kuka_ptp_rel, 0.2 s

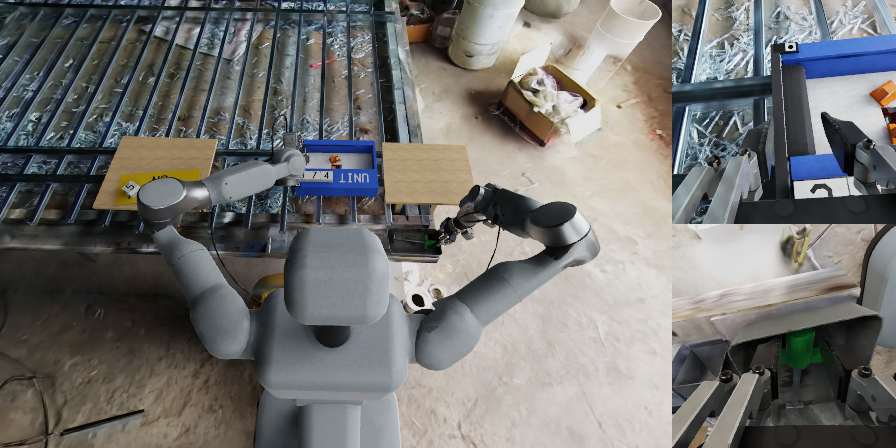R joints 66 38 -140 85 -121 -3 48, 444 -365 26, -1 37 -93, -98 16 7, 33. L joints -36 -54 75 -91 -131 15 -54, 698 134 175, 69 0 -73, 1 -100 0, 39. Camera -197 8 1206, 51 -1 -86, 2 -100 3

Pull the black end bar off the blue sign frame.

R: GRIP(33.3)
L: PTP_REL {A1 0.06, A2 0.95, A3 0.16, A4 -0.74, A5 0.82, A6 -0.90, A7 0.20}
L: GRIP(39.6)
